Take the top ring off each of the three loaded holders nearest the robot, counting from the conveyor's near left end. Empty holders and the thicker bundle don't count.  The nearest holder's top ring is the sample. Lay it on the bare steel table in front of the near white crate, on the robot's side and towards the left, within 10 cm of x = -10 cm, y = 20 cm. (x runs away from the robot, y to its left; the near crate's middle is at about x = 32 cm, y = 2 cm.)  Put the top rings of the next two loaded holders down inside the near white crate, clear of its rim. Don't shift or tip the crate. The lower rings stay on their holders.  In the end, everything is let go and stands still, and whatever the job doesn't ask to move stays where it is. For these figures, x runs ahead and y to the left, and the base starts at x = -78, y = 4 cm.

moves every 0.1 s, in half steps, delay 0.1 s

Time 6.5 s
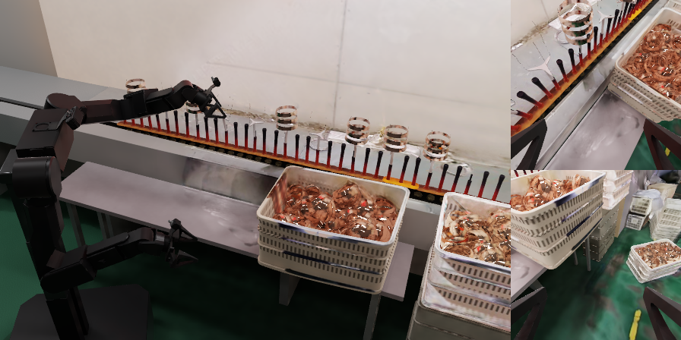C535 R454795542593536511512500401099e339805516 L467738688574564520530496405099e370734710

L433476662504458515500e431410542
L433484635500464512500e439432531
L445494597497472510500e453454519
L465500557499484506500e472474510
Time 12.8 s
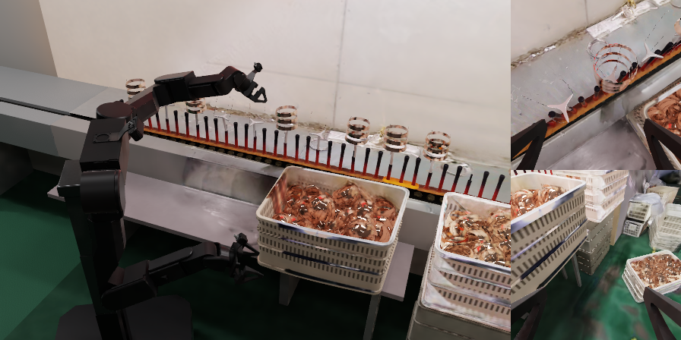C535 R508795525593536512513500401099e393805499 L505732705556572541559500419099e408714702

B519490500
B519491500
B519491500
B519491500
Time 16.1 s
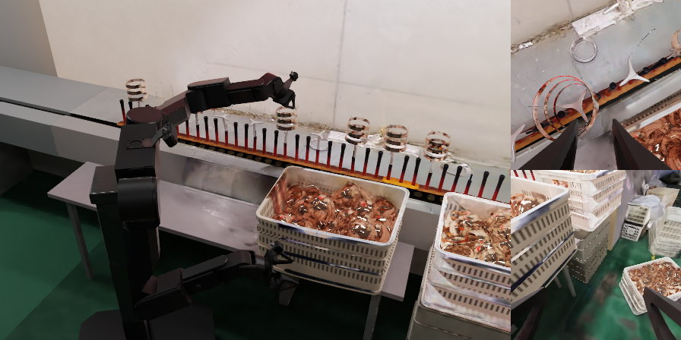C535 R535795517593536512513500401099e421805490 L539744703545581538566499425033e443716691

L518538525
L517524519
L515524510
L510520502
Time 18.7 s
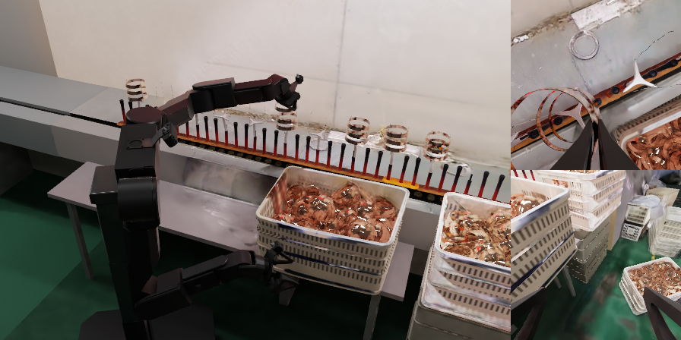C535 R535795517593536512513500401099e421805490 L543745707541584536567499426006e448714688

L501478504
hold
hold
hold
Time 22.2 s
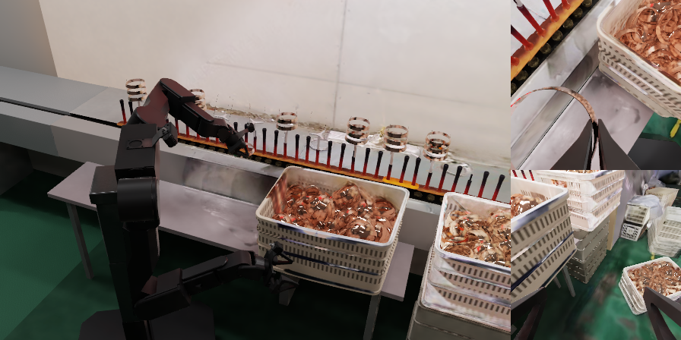C535 R535795516593536511512500401099e420805490 L493781664557580517526502403006e412718699

L463576462497506506496
L468576461497506504496
L465576464497504506496
L465576464497504506496
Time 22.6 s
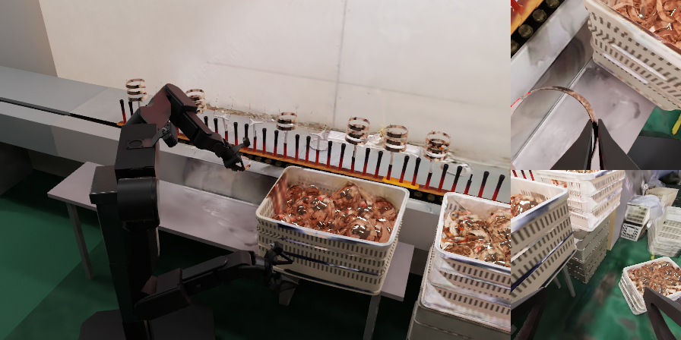C535 R535795516593536511512500401099e420805490 L489794658557581515523502403006e416725698

L466574469497504506496
L467576475499504506496
L469576477
L469576475
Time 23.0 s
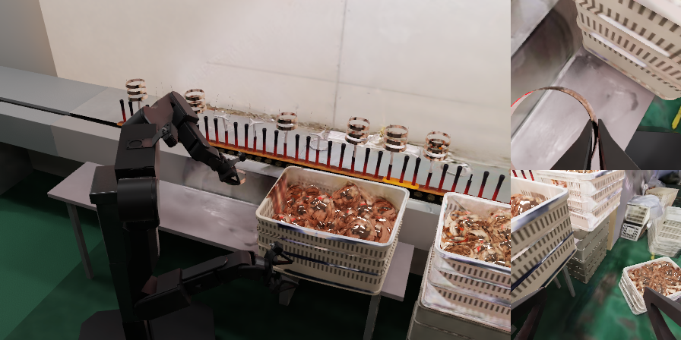C535 R535795516593536511512500401099e420805490 L484807652557581513520502402006e420733696

L468576473499502504496
L467574475
L467578479499502506496
L471578479499504506496
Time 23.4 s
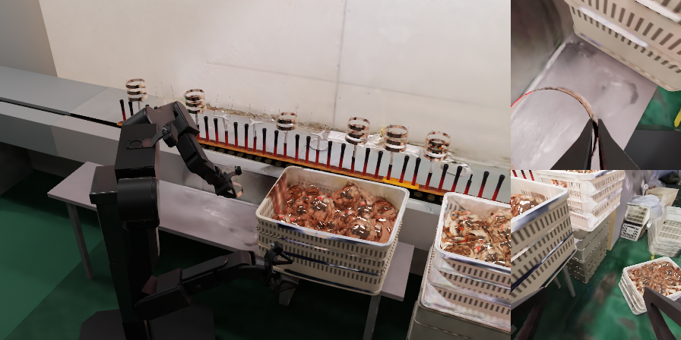C535 R535795516593536511512500401099e420805490 L480821646557581512518501402006e422743693

L474576482
L474578484
L472582482
L474580484
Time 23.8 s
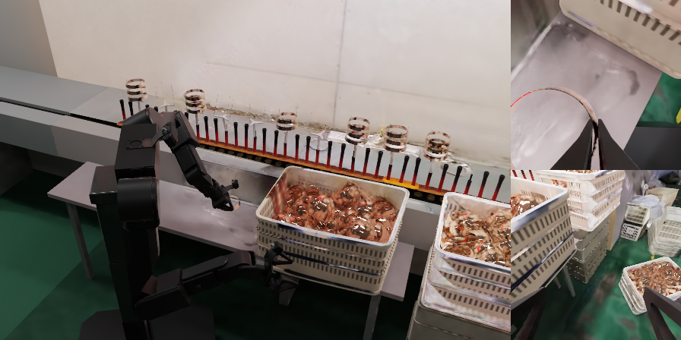C535 R535795516593536511512500401099e420805490 L477835642557582510516501401006e423753689

L477580488
L481572491
L483564493
L484552496
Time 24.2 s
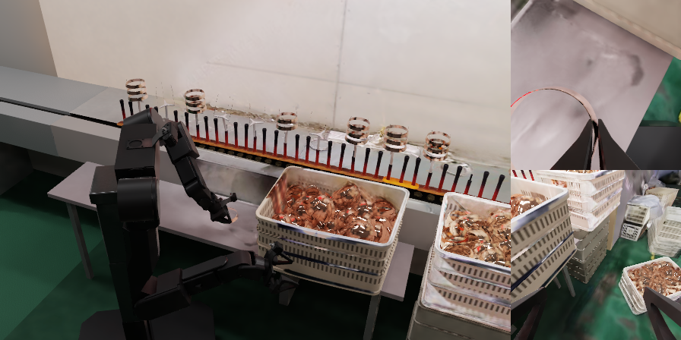C535 R535795516593536511512500401099e420805490 L475848638557582510516501401006e424762684

L488534500
L490528502
L491526503
L488530502
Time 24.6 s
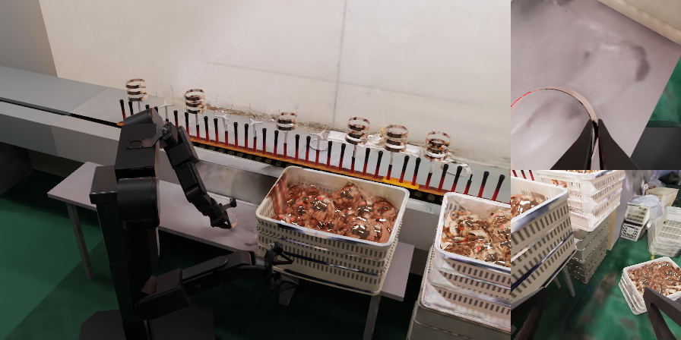C535 R535795516593536511512500401099e420805490 L475854638556582511516501401006e424766682

L488524502
L490522502
L491518503
L492520501
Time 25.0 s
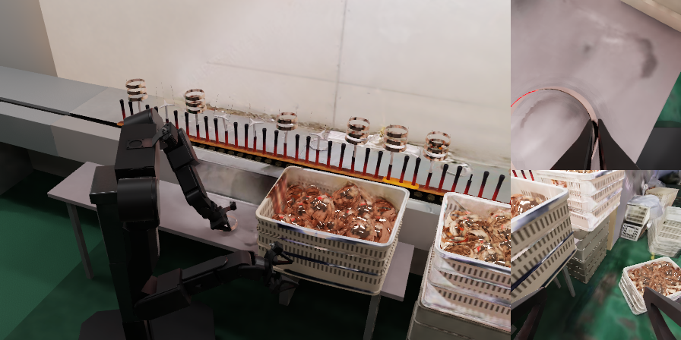C535 R535795516593536511512500401099e420805490 L475858638556582511516502401006e424768681

L490520500
L490514502
L490508500
L492504501500502500530
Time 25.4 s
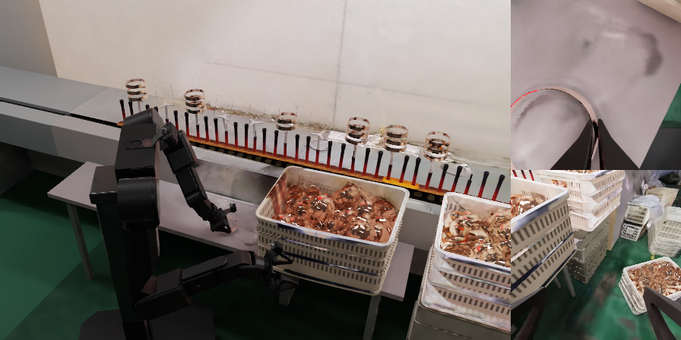C535 R535795516593536511512500401099e420805490 L474860638556582511516502401006e424769680

L492504501500502500530
L490504502500500502523
L490504502500498502505
L491504503
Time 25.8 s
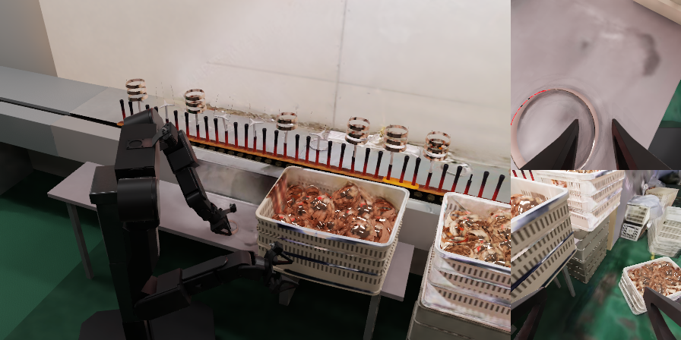C535 R535795516593536511512500401099e420805490 L474860638556582510515502401033e424769680

L496502501
hold
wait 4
L500450502
L500402502
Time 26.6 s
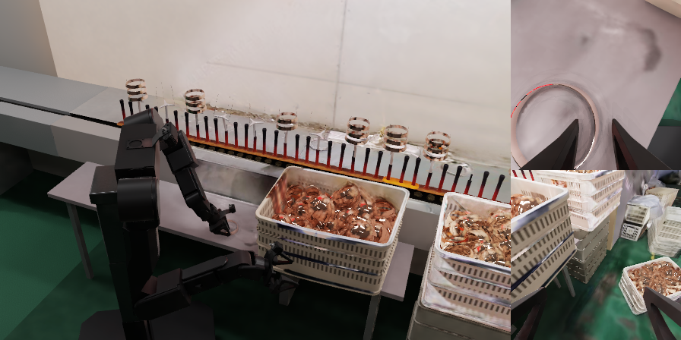C535 R535795516593536511512500401099e420805490 L473861638555583511516503401033e423768681

L511366494497504495500
L527358498495504493500
L530362503495500491500
L528366514497496491500
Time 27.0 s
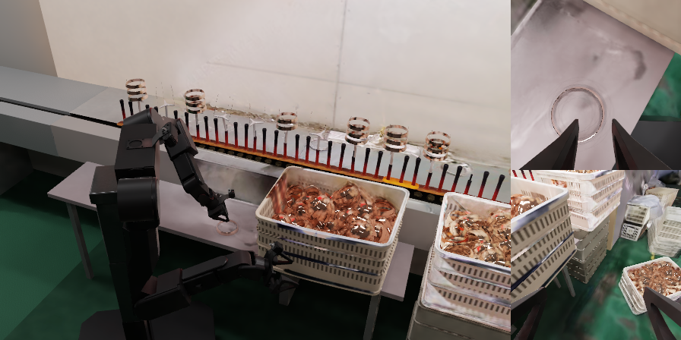C535 R535795516593536511512500401099e420805490 L473840640554583512517503402033e422757687

L536370528497492491500
L541370535498490490500
L546374543500490488500
L544378545500490490500
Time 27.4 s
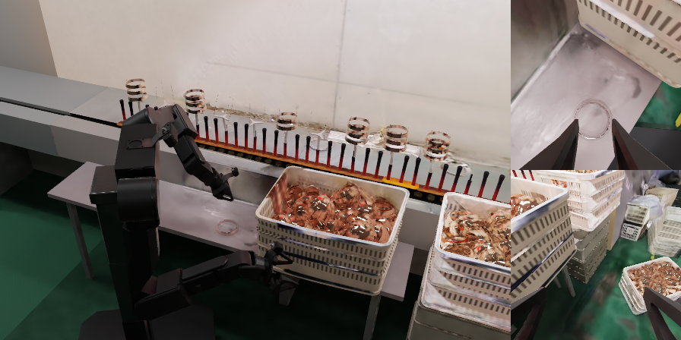C535 R535795516593536511512500401099e420805490 L478817647555582516524503403033e420743693

L543378549502490490500
L543376549502490488500
L543378549502490490500
L541378549502490490500
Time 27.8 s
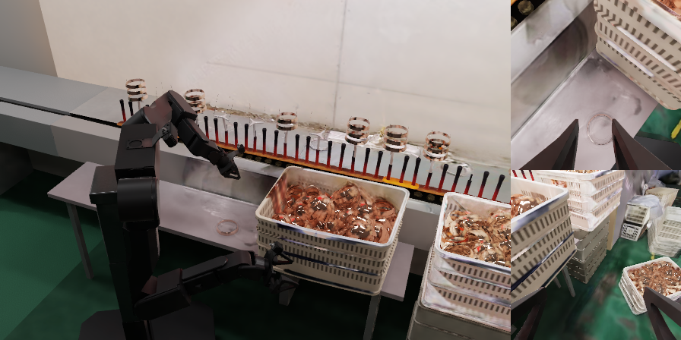C535 R535795516593536511512500401099e420805490 L485797657555581521532502405033e417729697

L543376551504488488500
L541380553504488488500
L546380554504488486500
L547382562504486488500
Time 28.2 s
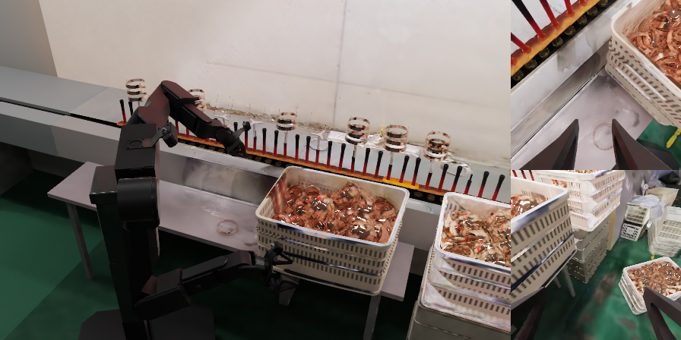C535 R535795516593536511512500401099e420805490 L491776666555579525540501408033e413719699

L551388566504484488500
L552392571504484488500
L552402569503480490500
L554408569505474491500
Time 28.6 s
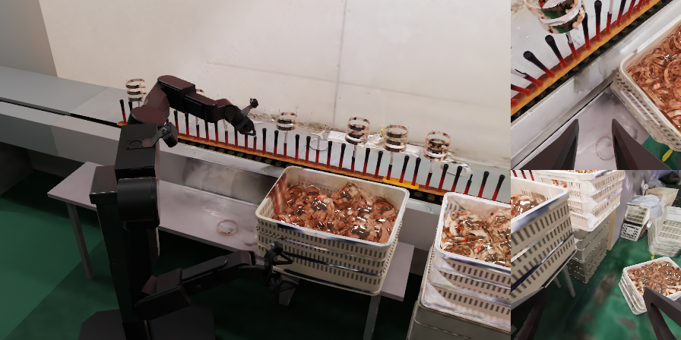C535 R535795516593536511512500401099e420805490 L500755678556577532548501413033e412713699

L558424557505476493500
L561436550503480494500
L558440556503478494500
L558440559505476495500
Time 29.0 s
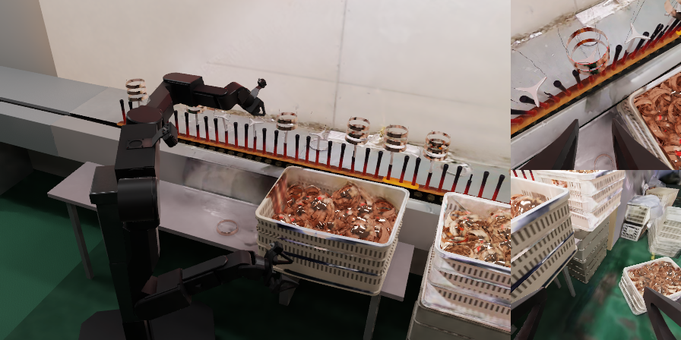C535 R535795517593536512512500401099e420805490 L509741690553573542562500422033e419710698

L537464534503486496500
L517486511
hold
L500498498
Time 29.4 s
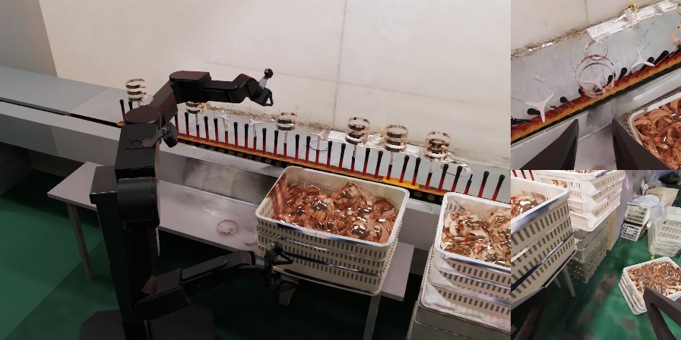C535 R535795516593536511512500401099e420805490 L516734696551571548568500427033e425708697

L500496498
L500496498
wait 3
B505497500
B509495500
B514492500
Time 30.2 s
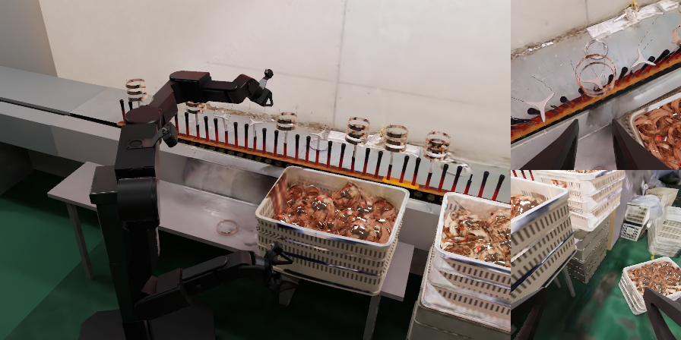C535 R535795516593536511512500401099e421805490 L516735696551572548568500427033e425708696

B517491500
B519490500
B519490500
B519490500
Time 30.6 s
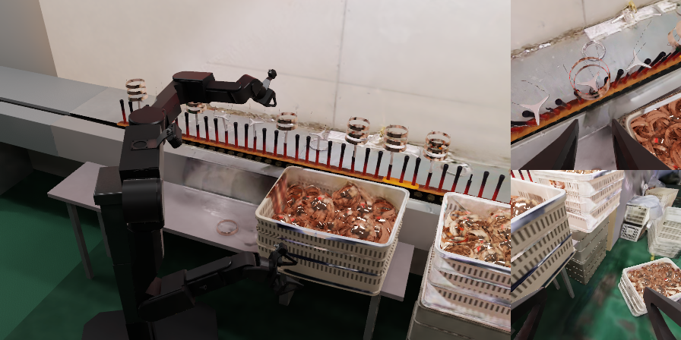C535 R539795515593536511512500401099e424805489 L520735695551572548568500427033e429708695

B519490500
B519490500
B519490500
B519490500
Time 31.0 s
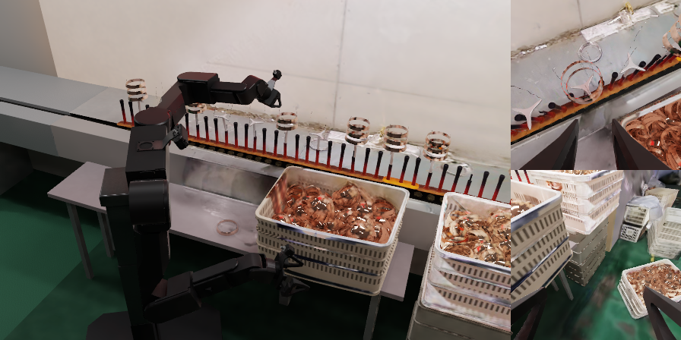C535 R544795513593536511512500401099e429805487 L524735693551572548568500427033e434708693

B519490500
B518491500
B518491500
B518491500
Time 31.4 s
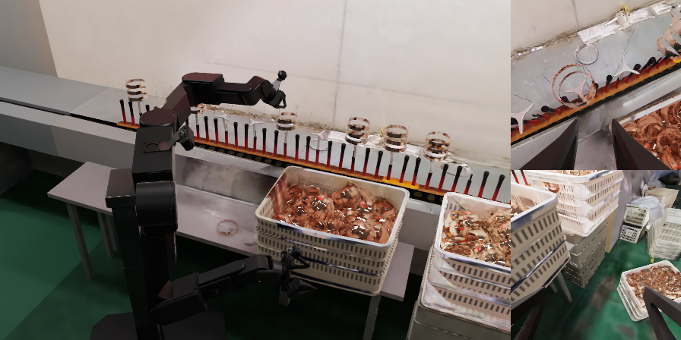C535 R549795512593536511512500401099e434805486 L529735691551572548568500427033e438708692

B519490500
B519490500
B519490500
B519490500
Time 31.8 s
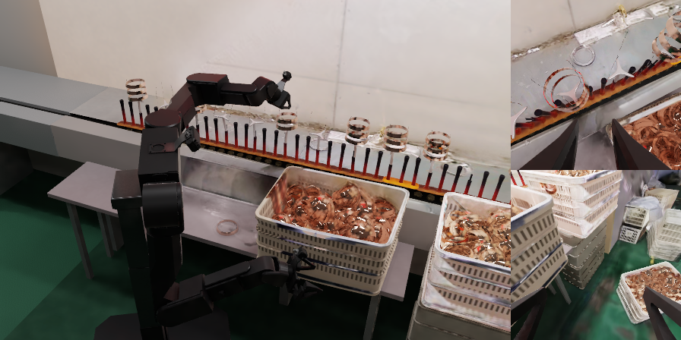C535 R553795510593536511512500401099e439805484 L534735690551572548568500427033e443708690

B519490500
B519490500
B519490500
B519490500
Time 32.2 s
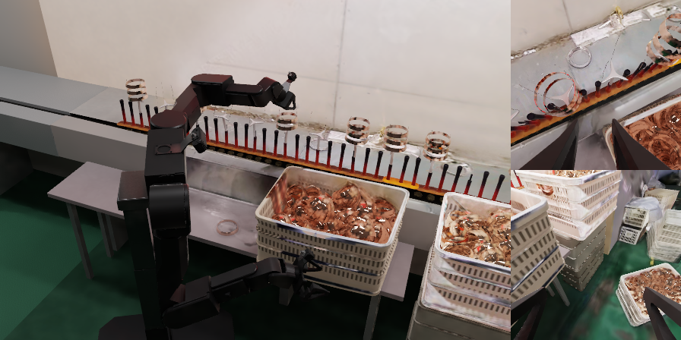C535 R558795508593536511512500401099e444805482 L539735688551572548568500427033e448708689

B519490500
B518490500
B518490500
B518491500
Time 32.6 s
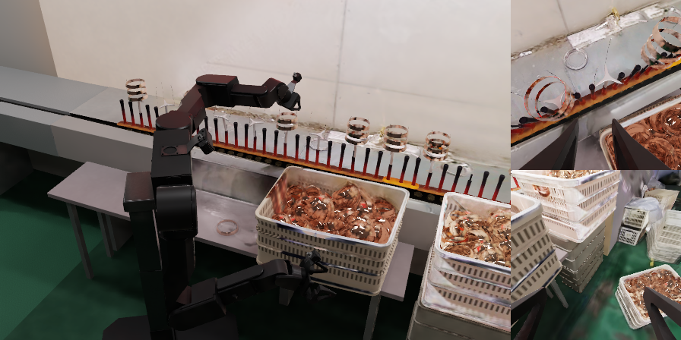C535 R563795507593536511512500401099e449805481 L544735687551572548568500427033e453708687

B519491500
B519491500
B519490500
B519490500
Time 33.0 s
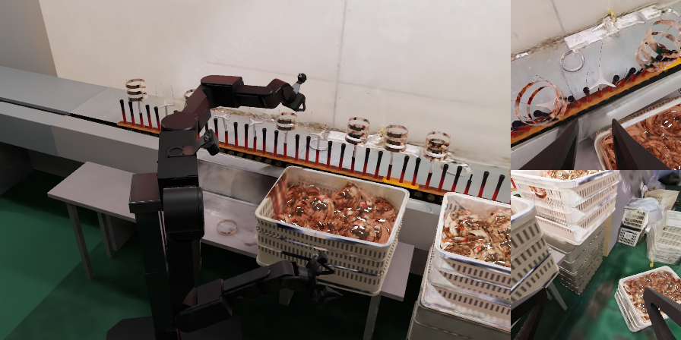C535 R568795505593536511512500401099e453805479 L548735685551572548568500427033e458708686

B519490500
B519490500
B519490500
B519490500
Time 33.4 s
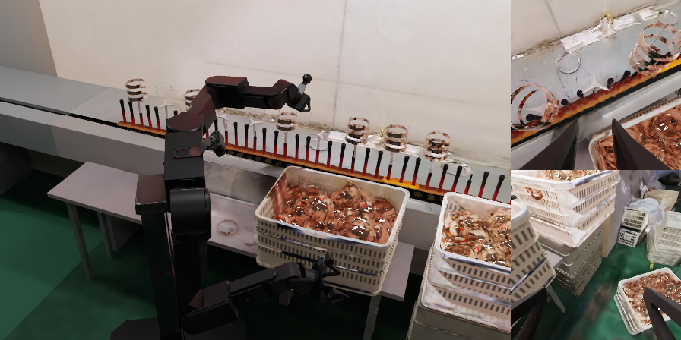C535 R573795504593536511512500401099e458805478 L553735683551572548568500427033e462708684

B519490500
B519490500
B518490500
B518491500
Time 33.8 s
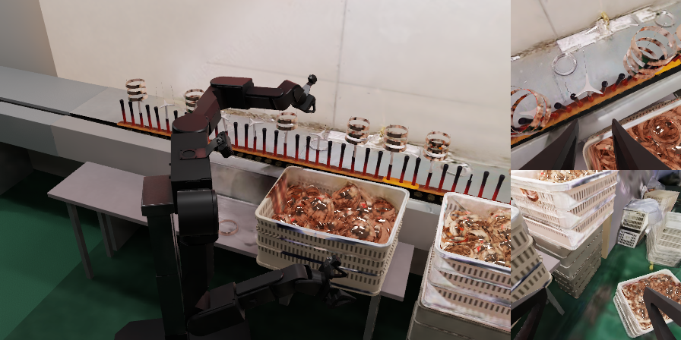C535 R578795502593536511512500401099e463805476 L558735682551572548568500427033e467708682

B518491500
B519491500
B519490500
B519490500
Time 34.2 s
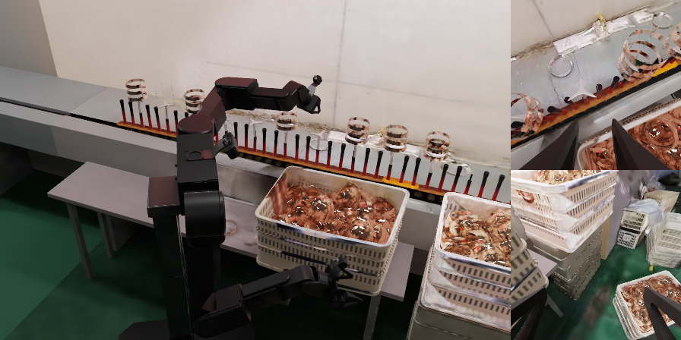C535 R582795501593536511512500401099e468805475 L563735680551572548568500427033e472708681

B519490500
B519490500
B519490500
B519490500
